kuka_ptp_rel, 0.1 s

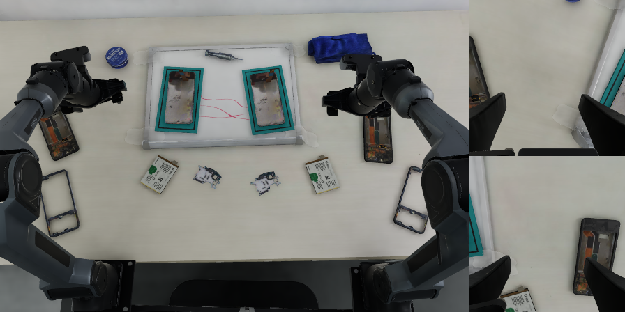R joints 6 107 -68 -2 45 7, 382 -263 86, 20 -1 -98, -3 -100 1, 86. L joints 5 108 -70 1 42 -15, 402 334 88, 22 5 -97, 25 -97 1, 85. Camera -2 1 847, 33 1 -94, 1 -100 -1

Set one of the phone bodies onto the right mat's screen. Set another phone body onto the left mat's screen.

R: PTP_REL {A1 -2.06, A2 -0.53, A3 1.33, A4 0.29, A5 -0.24, A6 -1.36}
R: GRIP(86.3)
L: PTP_REL {A1 2.08, A2 0.05, A3 0.21, A4 -0.02, A5 0.32, A6 0.74}
L: GRIP(85.7)
